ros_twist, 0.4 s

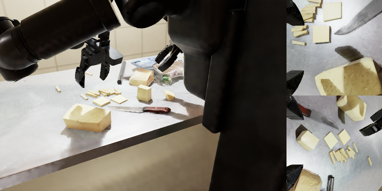R 374 -55 153, 24 60 -76, 93 -37 0, 90. L 409 233 119, 27 10 -96, -34 94 0, 90. Camera -426 426 504, 79 -40 -47, -45 -89 0

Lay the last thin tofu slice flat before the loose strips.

finished: true
